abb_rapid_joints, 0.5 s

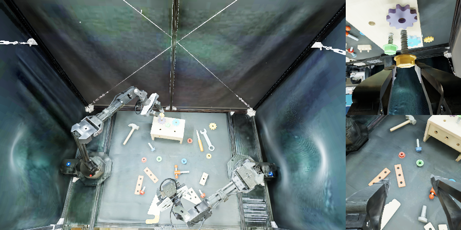R joints 32 22 -24 -55 89 88, -111 28 272, 67 47 -58, 57 -82 1, 59. L joints 52 17 -10 -41 73 -99, 290 58 221, -23 -63 -74, 93 -36 1, 26. Camera -209 10 1240, 44 -2 -90, 1 -100 3
T_ROB_R: MoveAbsJ [32.3,22.2,-23.7,-54.8,89.0,88.2], vmax, fine, tool0;
T_ROB_R: g_MoveTo 59.1;
T_ROB_L: MoveAbsJ [52.4,16.8,-10.1,-41.4,72.9,-98.5], vmax, fine, tool0;
T_ROB_L: g_MoveTo 26.4;

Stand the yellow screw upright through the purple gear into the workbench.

T_ROB_R: g_MoveTo 59.4;
T_ROB_L: MoveAbsJ [52.2,17.2,-8.3,-41.7,71.6,-96.7], vmax, fine, tool0;
T_ROB_L: g_MoveTo 12.2;
